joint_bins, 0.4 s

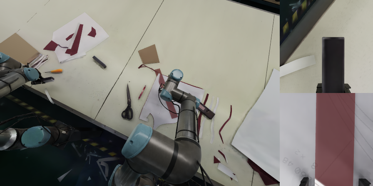R joints 87 -54 92 -128 -90 -43, 666 -248 11, 0 0 -100, -65 76 0, 72. L joints 122 -85 125 -130 -90 84, 300 695 76, 0 0 -100, 78 62 0, 30. Camera 294 -178 920, 28 13 -95, 42 -91 0

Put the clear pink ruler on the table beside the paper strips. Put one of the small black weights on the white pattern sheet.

128 129 128 127 128 128 209 128 128 128 128 128 128 22
